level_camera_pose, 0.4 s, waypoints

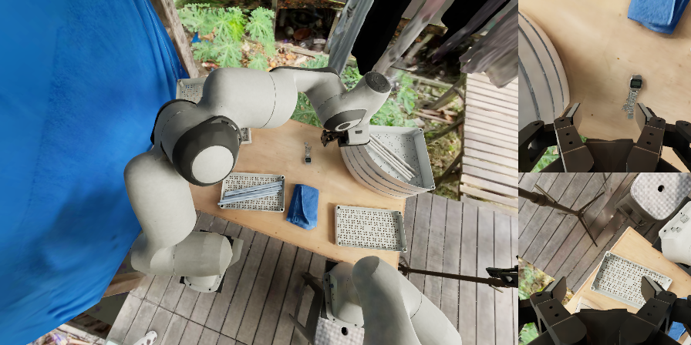R 616 560 -49, 1 100 0, -95 1 -31, 85. L 298 728 381, 2 100 1, -100 2 -8, 62. Camera 922, 0 94 33, 100 0 0
R654640238501600500405501469085 L575682345502600501400502492062

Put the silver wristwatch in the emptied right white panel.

L558717345500600500401500510062
